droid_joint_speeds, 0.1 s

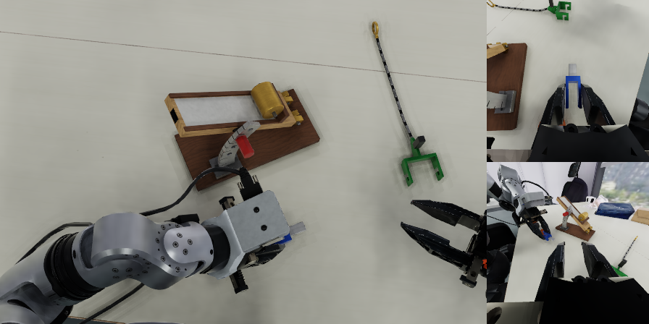R joints -22 -87 64 14 87 -48 66, 229 -194 112, 39 91 -17, 92 -39 0, 25. L joints -34 26 -37 -39 -62 78 22, 202 -42 45, 33 -62 -71, -88 -48 0, 21. Camera 59 -22 681, 35 4 -94, 12 -99 0

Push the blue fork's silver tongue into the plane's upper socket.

[0.00, 0.00, 0.00, 0.00, 0.00, 0.00, 0.00, 0.68, -0.05, 0.00, 0.23, -0.02, -0.29, 0.24, 0.13, 0.86]
